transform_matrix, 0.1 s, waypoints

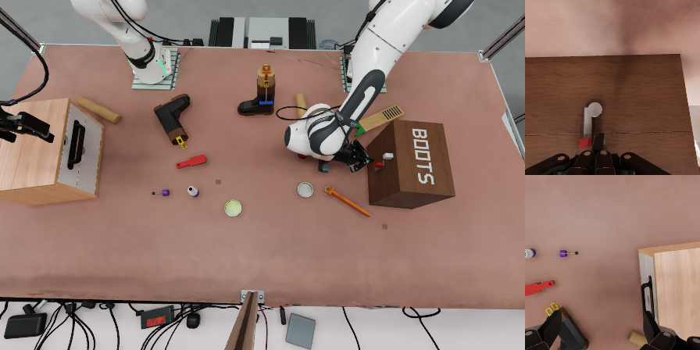R 577 -540 424, -2 -4 -100, 2 -100 4, 88. L 494 435 127, 8 93 -36, -100 9 2, 0. Camera 836 32 936, -32 -1 -95, -2 100 0
right matrix: 1.000 0.018 -0.021 0.577 0.017 -0.999 -0.038 -0.540 -0.022 0.038 -0.999 0.424; gripper: 0.088
left matrix: -0.052 -0.996 0.077 0.494 -0.359 0.091 0.929 0.435 -0.932 0.020 -0.362 0.127; gripper: 0.000

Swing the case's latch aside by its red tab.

left matrix: -0.038 -0.996 0.077 0.492 -0.372 0.086 0.924 0.450 -0.927 0.006 -0.374 0.127
